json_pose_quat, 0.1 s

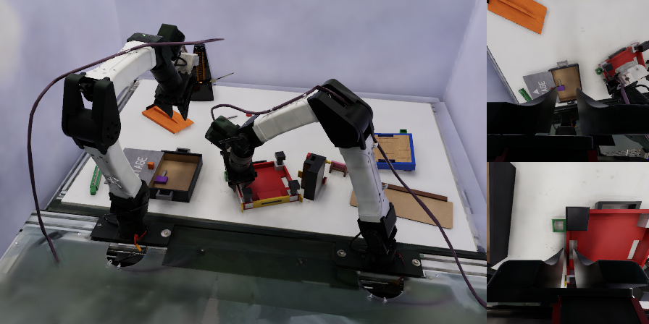R 202 66 17, 47 18 -87, 37 -93 1, 20. L 277 243 199, 49 -12 -87, -20 -98 2, 40. Camera -714 -79 863, 77 11 -63, 14 -99 0
{"right": {"position": [0.202, 0.066, 0.017], "rotation": [0.045, -0.949, -0.181, -0.255], "gripper": 0.020}, "left": {"position": [0.277, 0.243, 0.199], "rotation": [0.036, 0.961, -0.096, 0.256], "gripper": 0.040}}

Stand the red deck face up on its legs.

{"right": {"rotation": [0.045, -0.948, -0.182, -0.255]}, "left": {"rotation": [0.036, 0.961, -0.096, 0.257]}}
